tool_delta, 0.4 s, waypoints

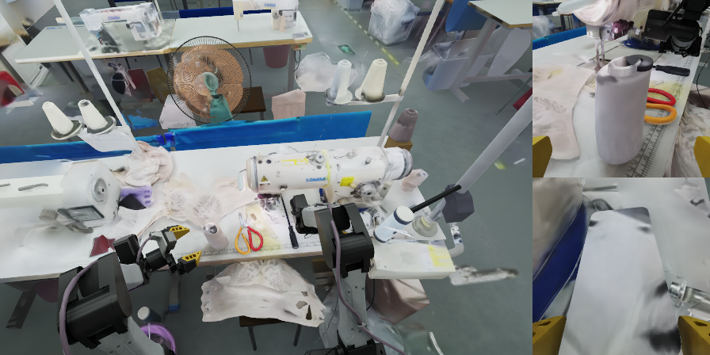R 256 856 478, 84 49 24, 29 -2 -96, 70. L -251 771 379, 82 12 55, 56 -2 -83, 90. Camera 871, -1 77 64, 100 2 0

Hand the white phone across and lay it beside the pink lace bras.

R505496486499502504475 L500500500500500500499
